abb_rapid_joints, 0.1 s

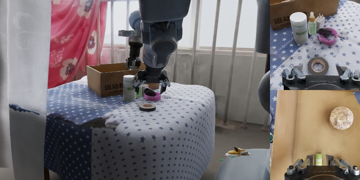R joints 36 79 -121 49 91 -27 -41, 626 -139 32, 3 17 -98, 88 -47 -6, 29. L joints -27 -26 99 -118 -71 11 -7, 401 100 71, 39 -55 -74, -82 -58 0, 77. Camera 38 789 298, 50 -82 -27, -85 -52 0
T_ROB_R: MoveAbsJ [36.1,79.3,-120.9,49.0,90.8,-27.2,-41.4], vmax, fine, tool0;
T_ROB_R: g_MoveTo 28.9;
T_ROB_L: MoveAbsJ [-27.1,-26.0,98.7,-117.7,-71.2,11.0,-7.3], vmax, fine, tool0;
T_ROB_L: g_MoveTo 77.5;

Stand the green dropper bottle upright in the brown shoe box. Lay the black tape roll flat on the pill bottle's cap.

T_ROB_R: MoveAbsJ [37.4,78.8,-121.0,50.2,90.8,-27.4,-41.5], vmax, fine, tool0;
T_ROB_R: g_MoveTo 30.7;
T_ROB_L: g_MoveTo 77.9;
